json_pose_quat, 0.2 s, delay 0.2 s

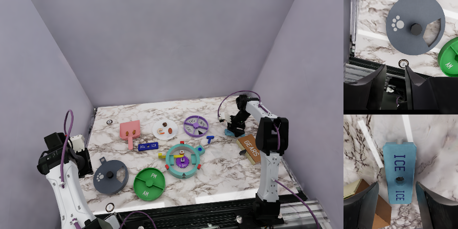R 452 -350 31, 6 24 -97, 98 -22 0, 59. L 204 415 205, 40 12 -91, 28 -96 0, 29. Camera -100 73 882, 65 -4 -76, -9 -100 -2
{"right": {"position": [0.452, -0.350, 0.031], "rotation": [0.077, -0.773, -0.622, -0.100], "gripper": 0.059}, "left": {"position": [0.204, 0.415, 0.205], "rotation": [0.032, -0.967, -0.137, -0.211], "gripper": 0.029}}

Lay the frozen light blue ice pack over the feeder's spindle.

{"right": {"position": [0.454, -0.351, 0.021], "rotation": [0.077, -0.773, -0.621, -0.098], "gripper": 0.060}, "left": {"gripper": 0.030}}
